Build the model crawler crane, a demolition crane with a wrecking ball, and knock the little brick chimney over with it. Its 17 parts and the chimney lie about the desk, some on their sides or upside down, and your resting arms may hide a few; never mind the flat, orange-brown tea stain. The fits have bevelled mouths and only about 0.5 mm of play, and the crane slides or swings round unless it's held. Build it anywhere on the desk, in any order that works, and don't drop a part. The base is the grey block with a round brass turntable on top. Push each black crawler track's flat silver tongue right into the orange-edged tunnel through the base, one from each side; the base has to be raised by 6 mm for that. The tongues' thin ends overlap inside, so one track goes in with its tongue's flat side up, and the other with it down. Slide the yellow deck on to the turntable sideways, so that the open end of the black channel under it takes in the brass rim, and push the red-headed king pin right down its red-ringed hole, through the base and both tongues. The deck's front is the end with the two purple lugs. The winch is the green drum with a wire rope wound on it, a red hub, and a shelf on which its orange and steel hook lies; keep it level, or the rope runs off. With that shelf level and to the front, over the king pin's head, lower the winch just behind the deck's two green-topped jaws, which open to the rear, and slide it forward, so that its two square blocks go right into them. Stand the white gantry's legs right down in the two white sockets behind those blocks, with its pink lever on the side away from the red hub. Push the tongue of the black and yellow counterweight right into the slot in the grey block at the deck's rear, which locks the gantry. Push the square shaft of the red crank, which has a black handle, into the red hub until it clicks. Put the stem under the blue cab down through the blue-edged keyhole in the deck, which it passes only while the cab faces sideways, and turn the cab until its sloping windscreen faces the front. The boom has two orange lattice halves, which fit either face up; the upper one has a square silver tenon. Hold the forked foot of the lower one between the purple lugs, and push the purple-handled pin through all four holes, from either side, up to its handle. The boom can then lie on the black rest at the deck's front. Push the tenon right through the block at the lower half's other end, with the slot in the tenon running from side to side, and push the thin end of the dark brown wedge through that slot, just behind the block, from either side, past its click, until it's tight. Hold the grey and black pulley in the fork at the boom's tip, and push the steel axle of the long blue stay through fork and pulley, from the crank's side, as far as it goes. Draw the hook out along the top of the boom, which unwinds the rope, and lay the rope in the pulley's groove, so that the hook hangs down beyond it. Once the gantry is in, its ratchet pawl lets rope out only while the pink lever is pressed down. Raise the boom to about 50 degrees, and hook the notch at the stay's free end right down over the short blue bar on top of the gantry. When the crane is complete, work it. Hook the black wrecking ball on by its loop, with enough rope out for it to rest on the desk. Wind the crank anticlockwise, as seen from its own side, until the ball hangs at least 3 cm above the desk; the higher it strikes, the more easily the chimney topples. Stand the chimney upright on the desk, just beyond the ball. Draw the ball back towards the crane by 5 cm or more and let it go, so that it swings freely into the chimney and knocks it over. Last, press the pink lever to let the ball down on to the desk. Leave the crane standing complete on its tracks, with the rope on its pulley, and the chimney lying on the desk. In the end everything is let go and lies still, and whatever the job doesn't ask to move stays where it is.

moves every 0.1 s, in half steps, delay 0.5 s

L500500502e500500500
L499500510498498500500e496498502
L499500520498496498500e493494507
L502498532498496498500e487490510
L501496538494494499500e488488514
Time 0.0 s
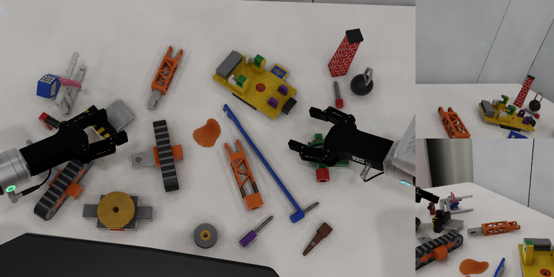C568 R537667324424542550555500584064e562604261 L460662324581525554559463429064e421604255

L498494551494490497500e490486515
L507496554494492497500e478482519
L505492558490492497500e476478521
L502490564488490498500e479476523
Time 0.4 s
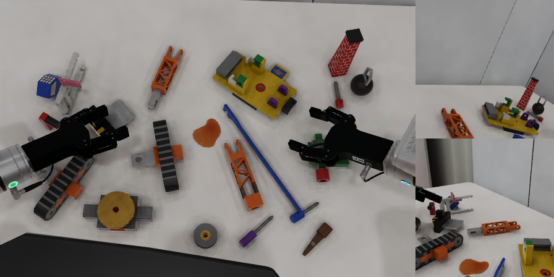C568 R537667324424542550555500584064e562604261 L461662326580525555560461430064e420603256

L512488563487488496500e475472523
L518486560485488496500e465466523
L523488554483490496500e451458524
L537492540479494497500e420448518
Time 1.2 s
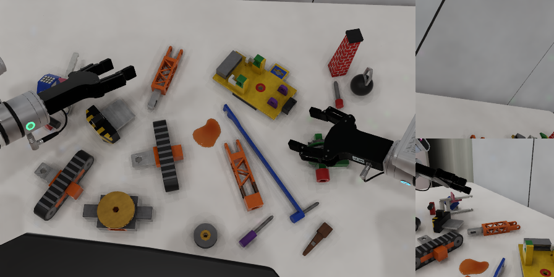C568 R537667324424542550555500584064e562604261 L462657351571528565567445450064e421595266

L593460498463500497500e357456470
L589448489468502502500e369462464
L572440483473502507500e391464467
L541442477476498515500e416458476
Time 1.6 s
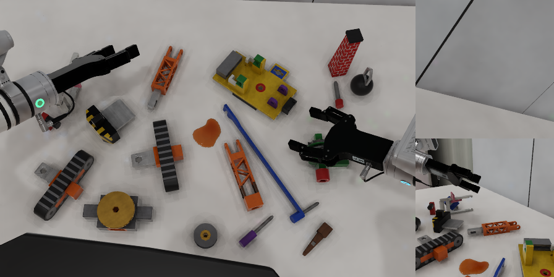C568 R537667324424542550555500584064e562604261 L462660357564538567571438467064e421585275

L511450472478494521500e440444489
L486480453481494523500e468440502
L478506434476492521500e482446504
L489490429478494517500e489444505
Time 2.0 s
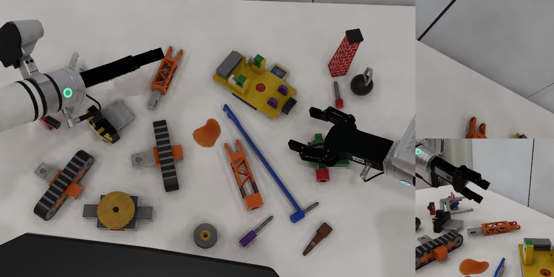C568 R537667324424542550555500584064e562604261 L476660352565552556568428488064e409573277

L477490428483496522500e488444503
L468490425480494521500e490448501
L463488426484496520500e492450499
L457488429487494522500e492452497
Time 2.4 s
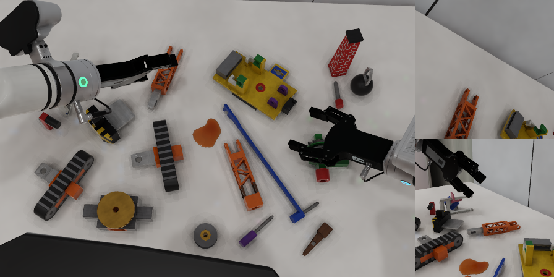C568 R537667324424542550555500584064e562604261 L478655342554569548576436505064e400564276

L453488433489496522500e494458497
L454486439490498519500e493460495
L453486447494498519500e495464495
L456486453496498519500e497470494
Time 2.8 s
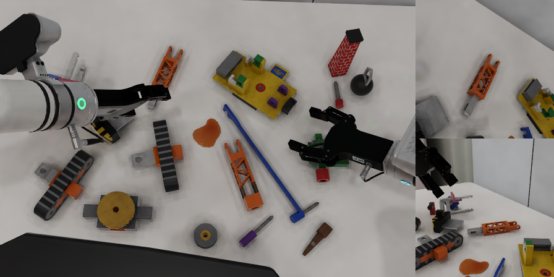C568 R537667324424542550555500584064e562604261 L473653326542582539584449516064e398554276

L461486461496498517500e497476494
L468488470498498512500e497480494
L475492481499500508500e498484496
L485494490e498490496
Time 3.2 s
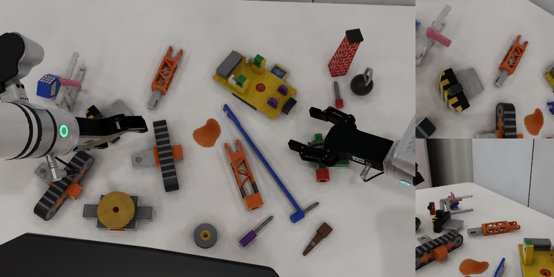C568 R537667324424542550555500584064e562604261 L464651312529590534590463521064e397546276

L494496497e498494498
hold
hold
hold
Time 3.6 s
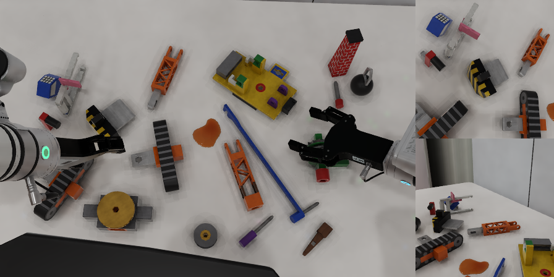C568 R537667324424542550555500584064e562604261 L457649305520593532593472523064e397543275

hold
R500500502e500500500
R499500510502500500500e502498502
R501500520504502500500e506496503
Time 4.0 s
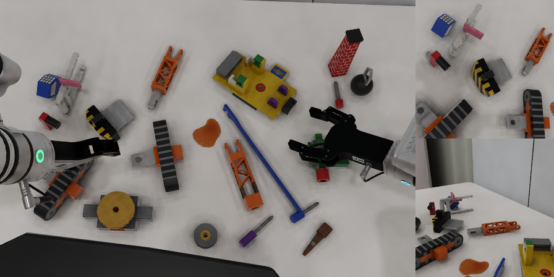C568 R537667324424542550555500584064e562604261 L457649305520593532593472523064e396542275

R502498530506504499500e509494507
R501498540508504497500e511492509
R500496550510504497500e515488510
R501494556510506499500e520486512
R502492560510508497500e522484513
R500490564510508497500e520482516
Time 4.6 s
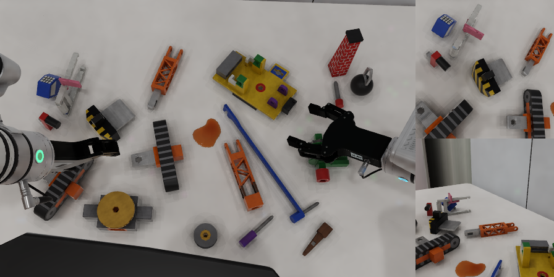C568 R537667328425541552556498583064e563603262 L457649305520593532593472522064e396541275

R490488566510508499500e526478515
R492488564508508497500e526476515
R492488562505508495500e526474517
R483486559505506495500e532470516
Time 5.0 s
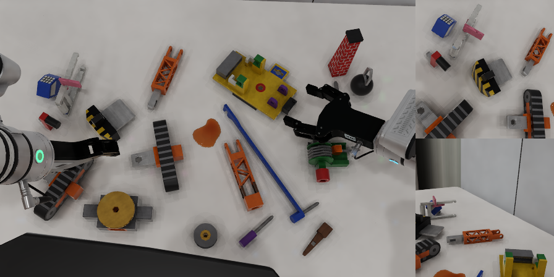C568 R537667338428539557559492580064e566600264 L457649305520593532593472522064e396541275

R476488551503506494500e546464512
R471490542501504494500e560456511
R450500520497498492500e596448498
R446494519495496491500e625446484
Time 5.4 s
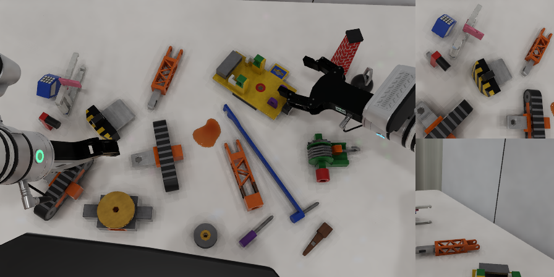C568 R535665351432537564564487576064e567597268 L457649305520593532593472522064e396541275

R435492512493494489500e642448472
R413484501491490489500e650458457
R398474491491484489500e648470445
R391460481492480487500e639480436
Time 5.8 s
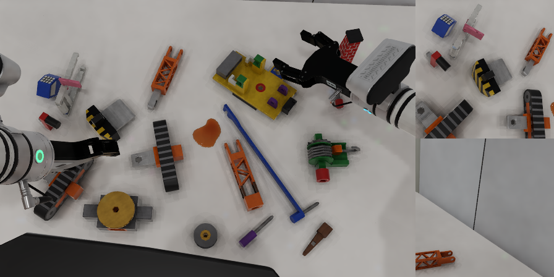C568 R533662361438537569569484571064e563591275 L457649305520593532593472522064e396541275

R402450476496476482500e621488436
R428448471499478476500e598488445
R458452469502480471500e572478461
R485472458499484472500e546468482
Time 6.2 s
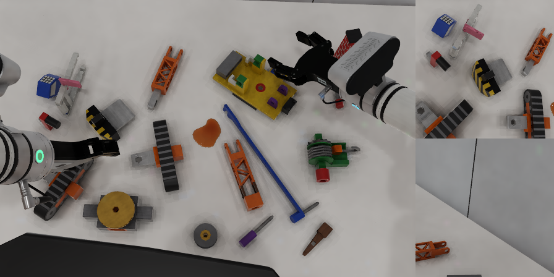C568 R529667361443546568571487569064e569581280 L457649305520593532593472522064e396541275

R497500444491490477500e526468497
R491504441490490481500e516470500
R487496441490490487500e512472502
R493498442490490487500e510474501
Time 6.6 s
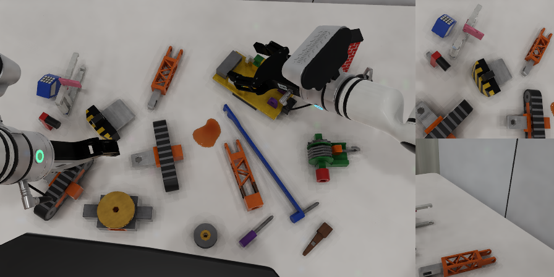C568 R511660353439555557561486578064e582576276 L457649305520593532593472522064e396541275

R498498448494490487500e508476501
R498498454495492489500e508480501
R501500464497490488500e506486499
R503500473495494493500e504488500
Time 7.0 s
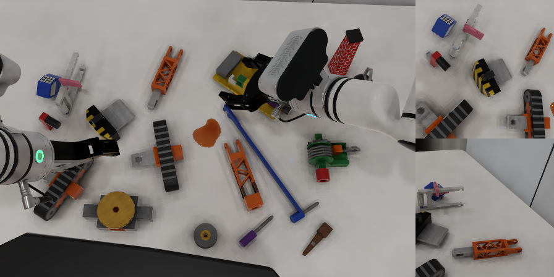C568 R508660340442566548552485584064e588570274 L457649305520593532593472522064e396541275

R502498486e502492500
R503500496e502496500
R504502500
hold
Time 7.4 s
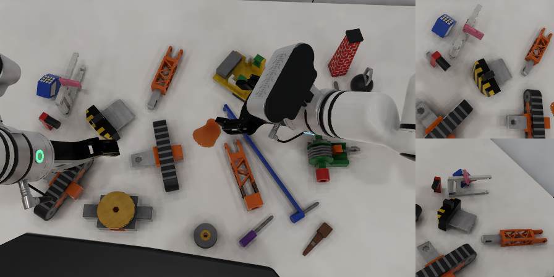C568 R507660330445573541544484588064e590566274 L457649305520593532593472522064e396541275

hold
hold
R469504476481526494472 L490528487483464496470
R464500472479534495472 L490528487483464496470
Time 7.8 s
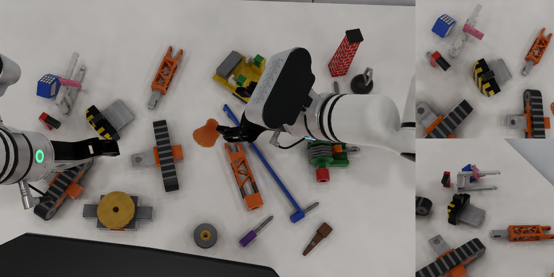C568 R507660328445574539544485589064e590566274 L457649305520593532593472522064e396542275

R434506440467548492482 L489542477477456495481
R427532435458576487500 L485556476471432494500
R387540417462578489500 L480570466465420496500
R393566415468574486500 L485570464468418498500
R398576422476568487500e291536492 L483568464470416500500e530546514
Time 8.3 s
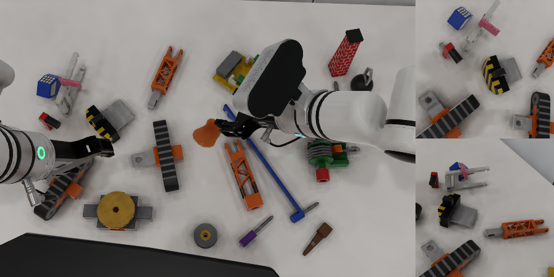C568 R503658326452578540555491583039e583572276 L455652303516594528588473539038e397545276

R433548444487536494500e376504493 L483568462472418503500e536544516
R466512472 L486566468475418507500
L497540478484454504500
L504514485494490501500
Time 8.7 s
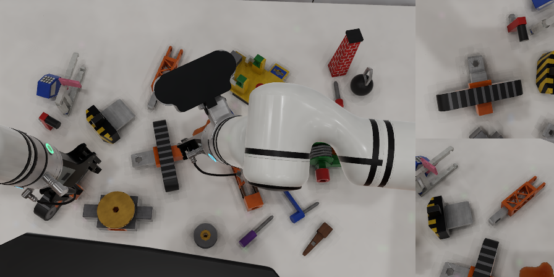C568 R490668315485592537593501536036e559585280 L450664299507599515552484584035e401553278

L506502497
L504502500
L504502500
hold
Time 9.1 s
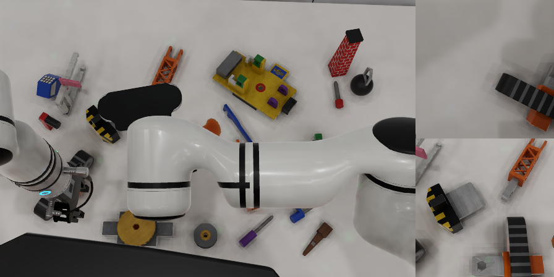C568 R481674309493594534598500521036e539588279 L446676293500600500503500600035e405560280

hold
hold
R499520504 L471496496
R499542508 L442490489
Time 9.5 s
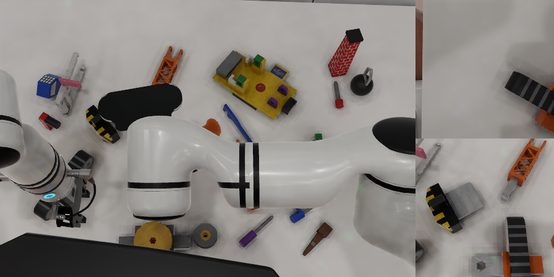C568 R481674308493594534598500521036e539589279 L447676293500600500503500600035e405561280

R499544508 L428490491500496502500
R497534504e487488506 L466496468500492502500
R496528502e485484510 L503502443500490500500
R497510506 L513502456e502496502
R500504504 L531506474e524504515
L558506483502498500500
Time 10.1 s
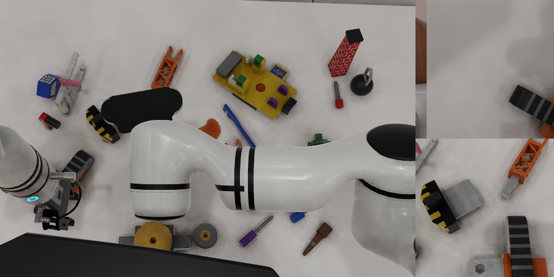C568 R481680310493594534598500521036e538589278 L439675291500600500503500600035e401560278

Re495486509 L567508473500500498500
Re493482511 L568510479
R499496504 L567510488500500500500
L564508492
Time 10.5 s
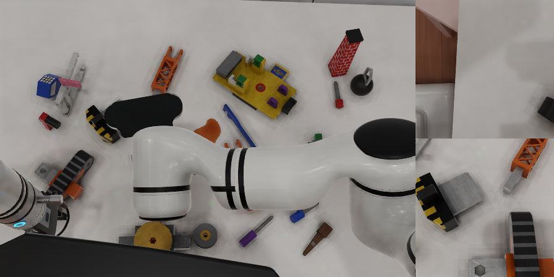C568 R481684311493594534598500521036e537588279 L440675283499600500497500600035e401560277

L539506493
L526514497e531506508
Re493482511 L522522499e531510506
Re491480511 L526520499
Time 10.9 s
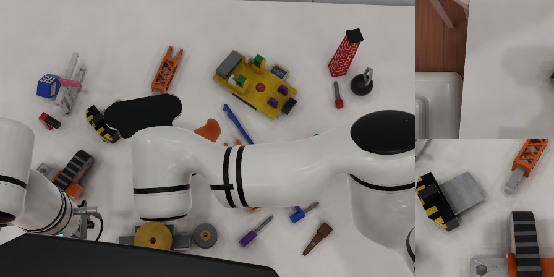C568 R481684310493594534598500521036e536587280 L454677280500600500495500600035e409564281

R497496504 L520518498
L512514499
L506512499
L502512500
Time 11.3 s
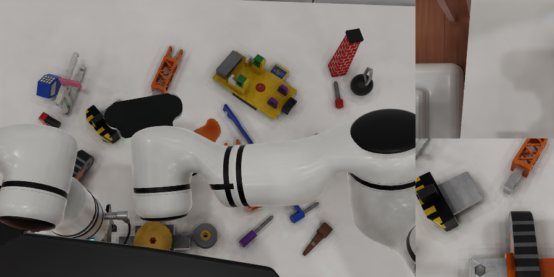C568 R481684310493594533598500521036e536586280 L460680279500600500496500600035e416568282

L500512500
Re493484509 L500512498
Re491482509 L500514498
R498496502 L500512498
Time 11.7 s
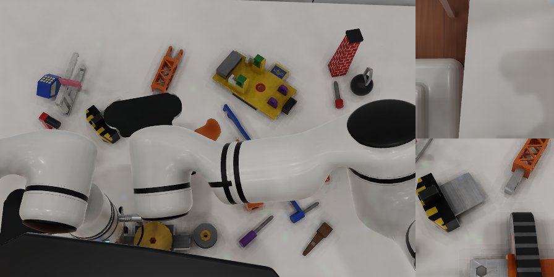C568 R481684310493594534598500521036e535584281 L463683279500600500496500600035e419570283

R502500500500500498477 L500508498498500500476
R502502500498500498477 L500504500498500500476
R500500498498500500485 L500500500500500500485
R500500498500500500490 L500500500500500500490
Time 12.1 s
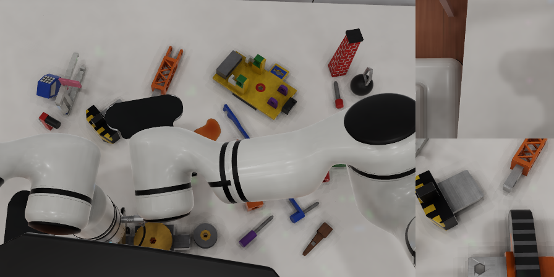C568 R481684310493594534598500521036e535583282 L463685279500600500496500600035e420571282

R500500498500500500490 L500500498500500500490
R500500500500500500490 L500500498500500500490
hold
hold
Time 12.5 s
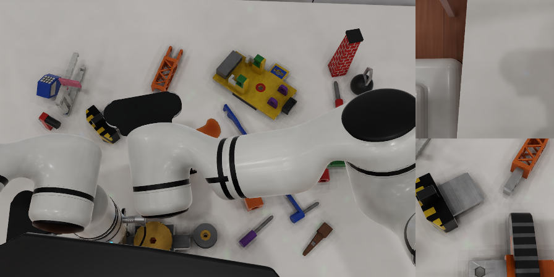C568 R481684311493594533598500521024e534582283 L463686279500600499496501600022e420572282

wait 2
R502478500500498500490 L500482500
R502456498 L500462500
R539466487500454500490 L497466537502534500490
R575488470500412498490 L489482570502568500490
R578506480500434500490e604450523 L485492591502576500490
R550506498502462504490e560462511 L487494588502578500490
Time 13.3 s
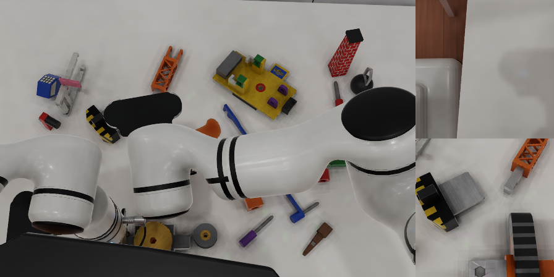C568 R481682310493594533598500522024e538580284 L463685278499600499496501600022e420571283

R514508502502480504490 L488498578502568498490e515476508
R502516504 L490502568502558498490e517486506
R498512502 L500506544502530500490
R498506498 L506516519
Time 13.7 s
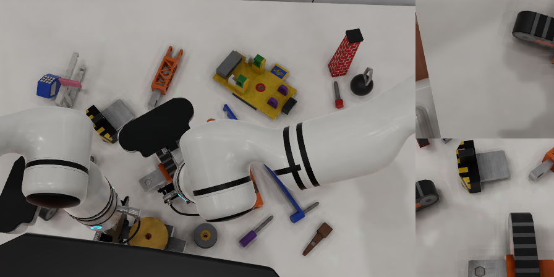C568 R492680304481595526579500561024e550575288 L461681288499600499539502592022e421565284

L515514506
L518504514
L516498512
L509498505
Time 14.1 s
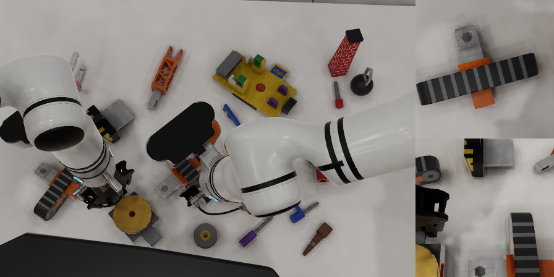C568 R494682304477594525574500567024e555572288 L459681301499600500573501568022e423563285

hold
hold
hold
hold
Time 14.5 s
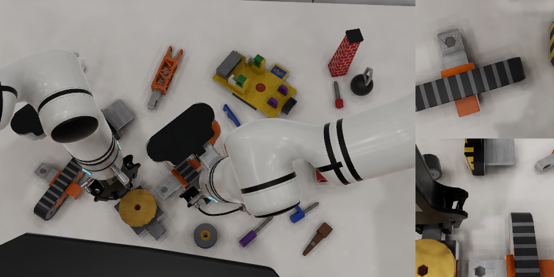C568 R493682304477594525574500567024e555572288 L461683303499600500574501568022e426565285

hold
L505498505498498498490
L507498507496498499490
L509500507
L508502503
L513500506
L511500509
L509500507
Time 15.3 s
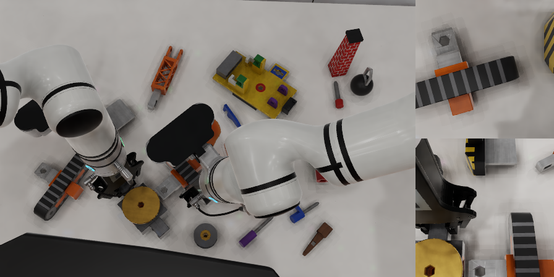C568 R493682304477594525574500568024e555572288 L462683304500600499573501568022e427565285

L507502507
L509502507
L509500507
L509500509
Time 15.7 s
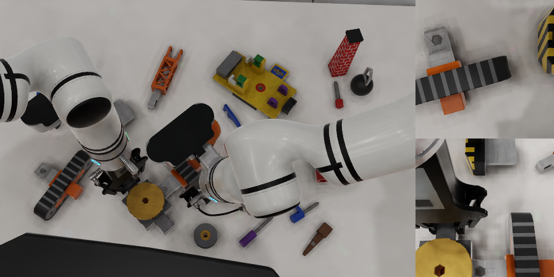C568 R493682304477594525574500568024e555572288 L464683305500600498573502568022e429566285

L511500509
L511500509
L509500507
L509500507
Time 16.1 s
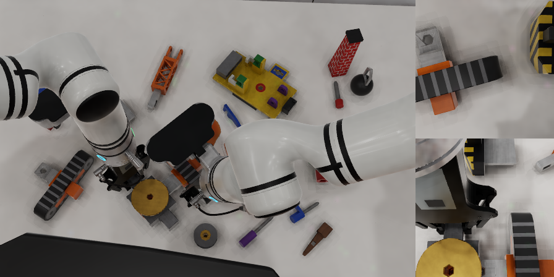C568 R494682304477594525574500567024e555572288 L466683307500600498573502568022e431567285

L509500509
L511500509
L511500509
L509500507
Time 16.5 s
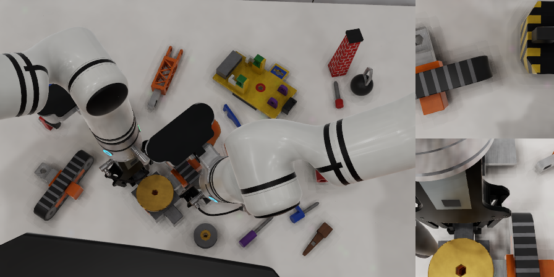C568 R493682304477594525574500568024e555572288 L468683308500600498573502568022e433568285

L507500505
L507500505
L504500503
L504500501
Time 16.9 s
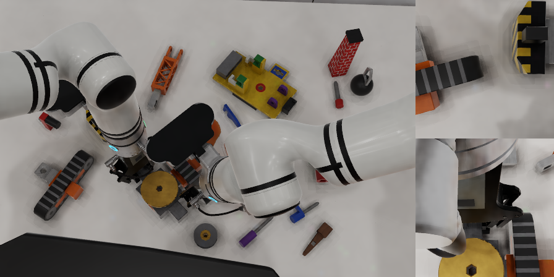C568 R493682304477594525574500568024e555572288 L470683310500600498573502568022e436569285

hold
hold
hold
hold
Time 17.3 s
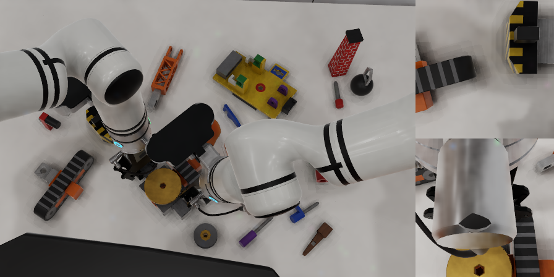C568 R493682304477594525574500568024e555572288 L471683311499600498573502568022e438570284

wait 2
L500500502500500500514
L500500500500500500509
L489488507500500500505
L477478513
L455468514503494494500
L440466503508488485500
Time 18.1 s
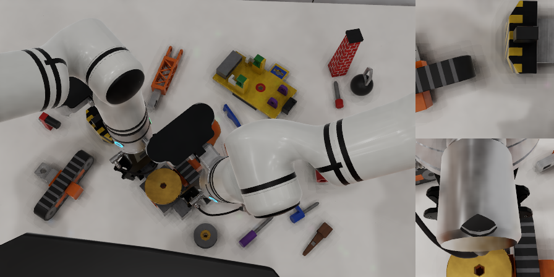C568 R494682304477594525574500567024e555572288 L471683311500600498573502568024e438569284

L406476477517476494500
L388486456523466503500
L413490450519478520500e495436507
L434488472515488538500e567462518
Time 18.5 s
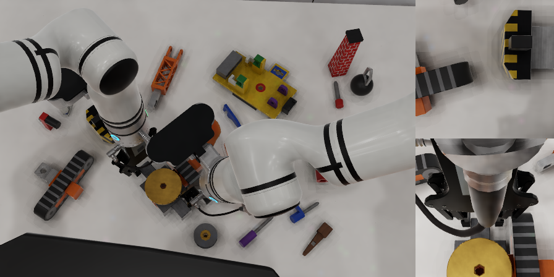C568 R494682304477594525574500567024e555572288 L470679312503600498572499569030e431566285

L466486482514496545500
L462496472510494547500
L477500481506498530500
L495502493501504510500
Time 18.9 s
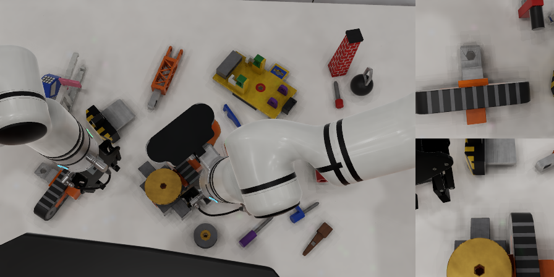C568 R494682304477594525574500567024e555572288 L452677305501600509557492582030e418557285

L492500501
L492498503
L494498501
L494500501
